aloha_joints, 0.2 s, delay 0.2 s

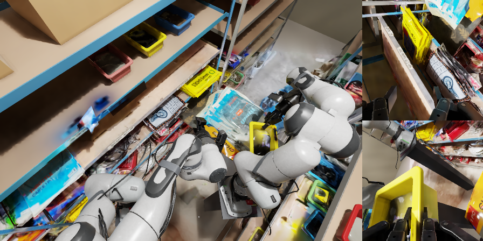R joints -69 16 30 -114 9 74 -103, 300 -474 273, -47 69 -55, 68 -11 -72, 19. L joints -9 -47 -62 -149 24 139 16, 286 -75 379, 84 10 -53, -53 23 -81, 60. Camera -118 21 1198, 46 -2 -89, -6 -100 -1
[-0.153, -0.825, -1.078, -2.602, 0.412, 2.434, 0.271, 0.68, -1.201, 0.288, 0.532, -1.993, 0.154, 1.296, -1.795, 0.22]

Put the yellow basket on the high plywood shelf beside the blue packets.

[-0.098, -0.790, -1.122, -2.576, 0.519, 2.499, 0.373, 0.68, -1.161, 0.234, 0.562, -2.043, 0.334, 1.366, -1.596, 0.00]
